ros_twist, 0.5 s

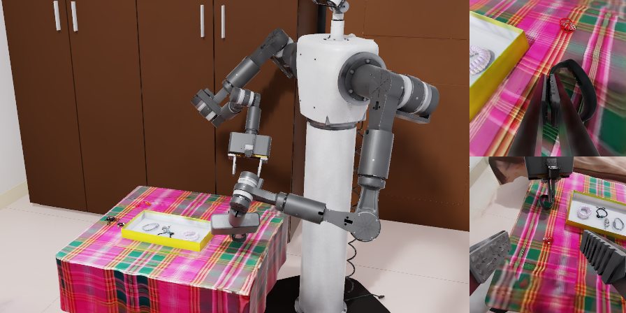R 347 33 171, 34 56 -75, 90 -43 9, 79. L 458 196 38, -17 -69 -70, -97 24 0, 4. Camera 989 1678 878, -32 -88 -34, -94 34 0

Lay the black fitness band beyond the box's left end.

right_twist: {linear: {x: 0.000, y: 0.000, z: 0.000}, angular: {x: 0.00, y: 0.00, z: 0.00}}
right_gripper: {position: 0.080}
left_twist: {linear: {x: 0.003, y: -0.002, z: -0.023}, angular: {x: 0.00, y: 0.00, z: 0.00}}
left_gripper: {position: 0.001}
